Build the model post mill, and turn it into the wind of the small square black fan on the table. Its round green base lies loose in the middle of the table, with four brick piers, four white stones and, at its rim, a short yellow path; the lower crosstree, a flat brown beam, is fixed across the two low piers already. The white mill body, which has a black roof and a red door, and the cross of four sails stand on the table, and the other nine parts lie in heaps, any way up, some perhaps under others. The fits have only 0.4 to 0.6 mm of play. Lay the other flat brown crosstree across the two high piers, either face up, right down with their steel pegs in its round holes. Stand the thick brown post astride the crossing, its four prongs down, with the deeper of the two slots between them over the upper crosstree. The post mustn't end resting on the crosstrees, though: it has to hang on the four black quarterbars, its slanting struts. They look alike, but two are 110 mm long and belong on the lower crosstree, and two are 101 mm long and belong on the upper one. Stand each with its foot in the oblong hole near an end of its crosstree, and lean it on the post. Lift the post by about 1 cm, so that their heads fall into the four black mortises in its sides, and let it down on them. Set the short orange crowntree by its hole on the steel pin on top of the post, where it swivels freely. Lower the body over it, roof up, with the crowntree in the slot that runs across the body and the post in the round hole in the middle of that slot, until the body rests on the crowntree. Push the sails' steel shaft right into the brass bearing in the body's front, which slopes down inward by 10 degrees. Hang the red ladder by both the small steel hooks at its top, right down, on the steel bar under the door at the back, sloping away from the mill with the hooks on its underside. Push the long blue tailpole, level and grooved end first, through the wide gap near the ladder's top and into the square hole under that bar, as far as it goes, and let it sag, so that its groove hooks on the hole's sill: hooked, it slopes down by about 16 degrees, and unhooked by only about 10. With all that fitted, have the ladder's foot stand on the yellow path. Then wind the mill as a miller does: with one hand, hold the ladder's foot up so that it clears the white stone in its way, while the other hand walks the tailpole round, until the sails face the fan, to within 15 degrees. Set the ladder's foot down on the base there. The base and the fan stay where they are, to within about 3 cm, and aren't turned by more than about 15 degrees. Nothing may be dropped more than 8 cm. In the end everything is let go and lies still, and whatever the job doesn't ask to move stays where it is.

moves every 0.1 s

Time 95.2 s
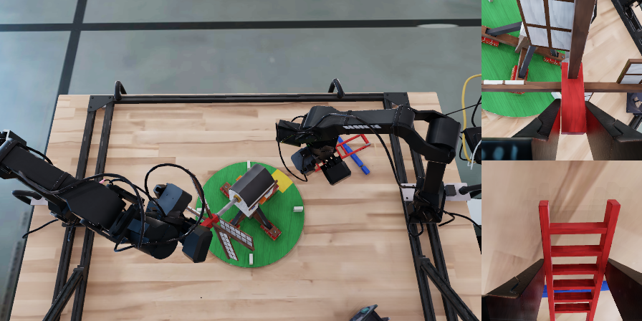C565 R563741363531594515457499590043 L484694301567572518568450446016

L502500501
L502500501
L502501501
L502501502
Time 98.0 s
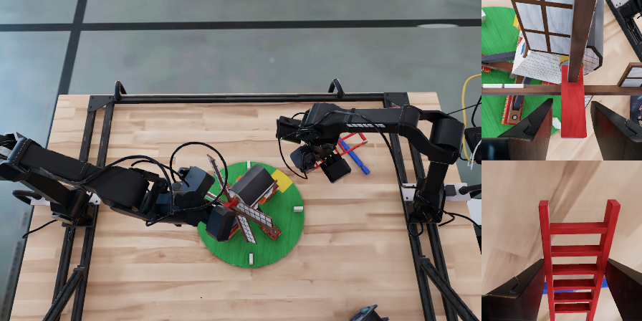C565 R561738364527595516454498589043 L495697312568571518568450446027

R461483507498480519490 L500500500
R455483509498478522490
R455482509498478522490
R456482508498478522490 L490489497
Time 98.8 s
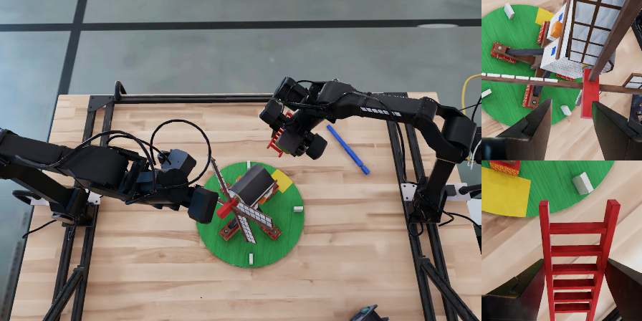C565 R528725369463593505421466551043 L485689316562577516573451453029

R456482507497478523490 L473496552479490512500
R457482507498478522490 L480502556476488510500
R457481507498478522490 L484504554476488508500
R457481506498477522490 L490509556474487504500
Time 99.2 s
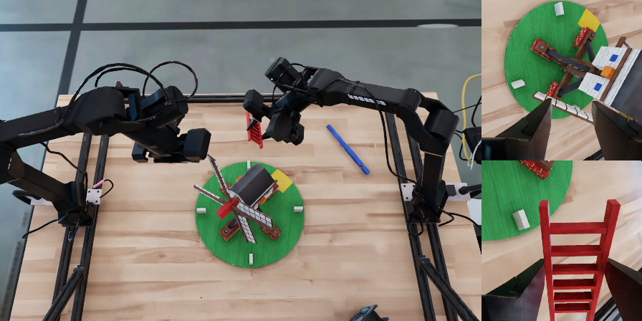C565 R511718371438577485423444529043 L476688338549587498586452483029

R457482507498477522490 L494511557473487502500
R468486505499483517490 L500514558473486498496
R480491504499490511490 L503516558474485496500
R491496501499496505490 L508520557475485493500
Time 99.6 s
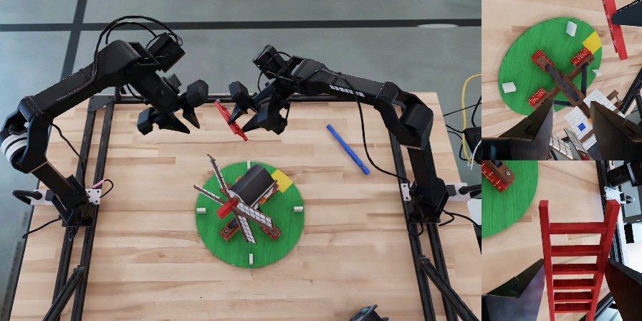C565 R498714373427560467433427514043 L474694361553582477585451519027

R497498501 L512521556476485491500
L515523555477485489500
L517523554479484488500
L517520532487490492500
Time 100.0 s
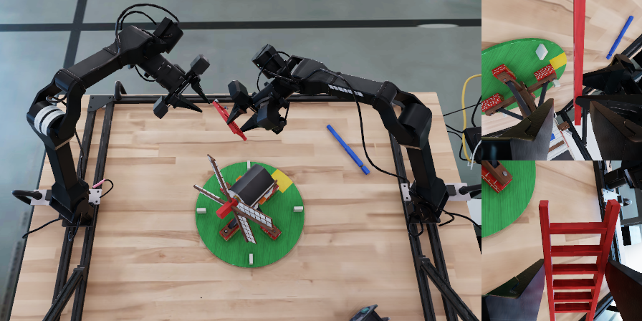C565 R497713374427559465434426514043 L481705385571562467567451556026

L516515509495496496500
L510507499
L503502500
hold
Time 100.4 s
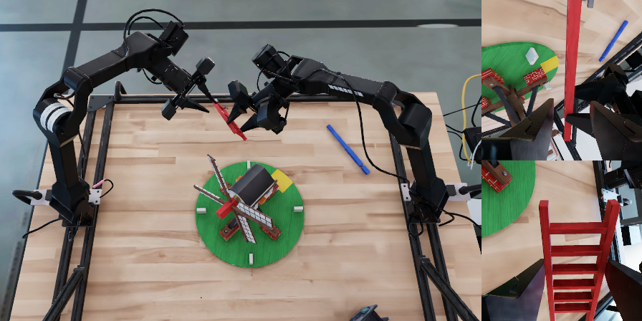C565 R497713374427559466434426514043 L484708386573559467565452558026

hold
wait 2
L506503497
L512509494
L516511492
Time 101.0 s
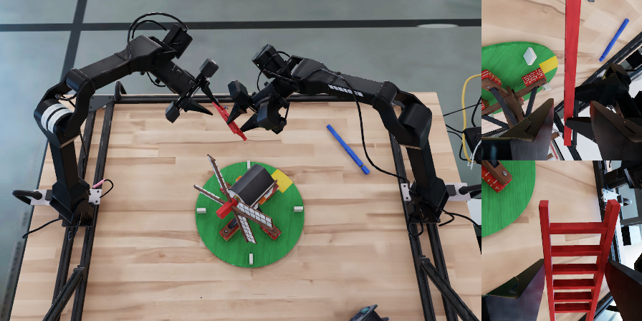C565 R497713374427559466434426514043 L487709384574559467565451558026

L515511493
L514511494
L514512493
L510509495
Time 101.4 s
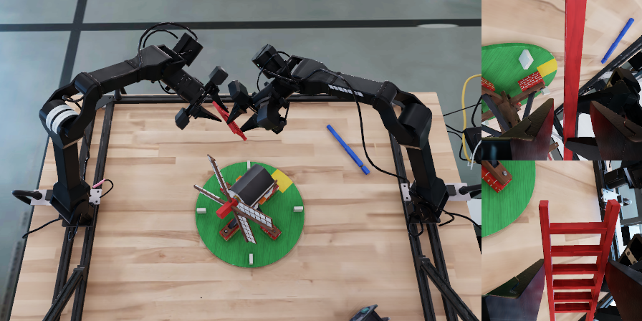C565 R497713374427559466434426514043 L493714382573559467565451558026

L506506497
L502503499500500500474
L501501500500500500474
L500501500500500500486
